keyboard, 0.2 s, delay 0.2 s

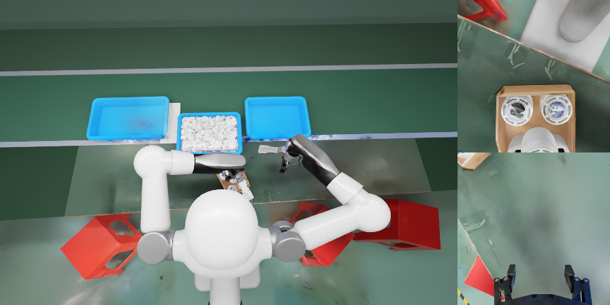R 289 1110 312, 0 100 0, 25 0 97, 68. L 31 1168 254, 0 100 1, -88 1 -48, 52. Camera 1273, 0 95 32, 100 -1 0

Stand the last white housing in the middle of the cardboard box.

L> f19 w1 x41
